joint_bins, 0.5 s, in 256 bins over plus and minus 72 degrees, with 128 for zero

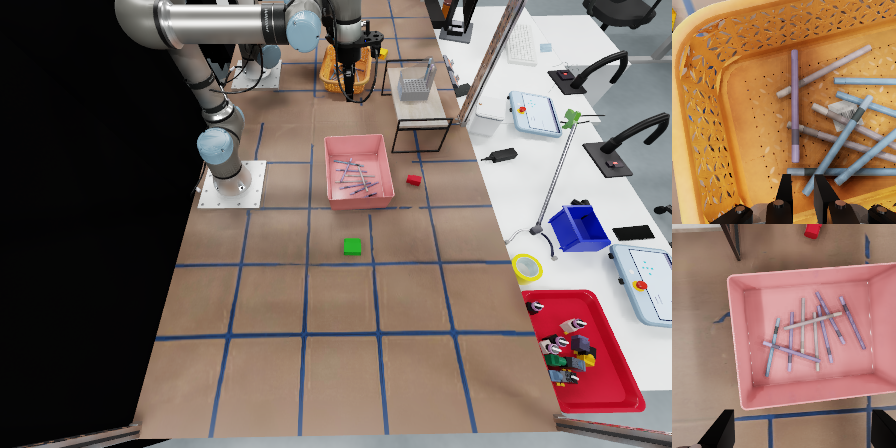R joints 89 -96 96 -94 -95 1, 468 -270 357, 7 -9 -99, -4 -100 8, 87. L joints -52 -83 -139 -37 72 60, 432 443 112, 32 -13 -94, -39 -92 0, 17. Camera 420 -1111 979, 0 49 -87, 100 -1 -1

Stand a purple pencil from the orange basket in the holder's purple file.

128 128 128 128 128 128 255 128 128 128 129 128 128 51
